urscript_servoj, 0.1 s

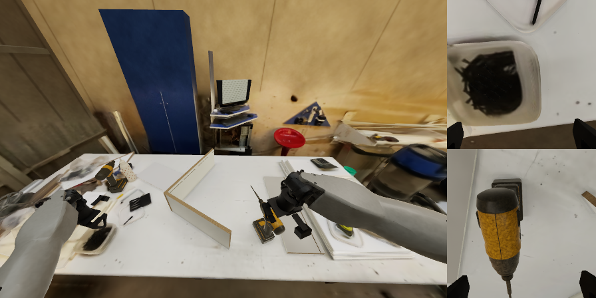R joints -54 -59 67 129 24 44 89, 417 -158 310, 10 4 -99, -32 95 0, 89. L joints 2 43 21 -77 -59 55 99, 443 692 154, 0 1 -100, -19 -98 -1, 89. Torso joints -125. Base. Camera 153 59 821, 82 0 -58, 0 -100 0
servoj([-0.9456, -1.0371, 1.1641, 2.2488, 0.4150, 0.7600, 1.5620]) # right
rq_move(2) # right
servoj([0.0281, 0.7523, 0.3601, -1.3425, -1.0253, 0.9516, 1.7298]) # left
rq_move(3) # left
set_torso([-0.125])
set_base([0.000, 0.000, 0.0000])

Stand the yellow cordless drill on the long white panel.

set_base([0.010, 0.001, 0.0000])
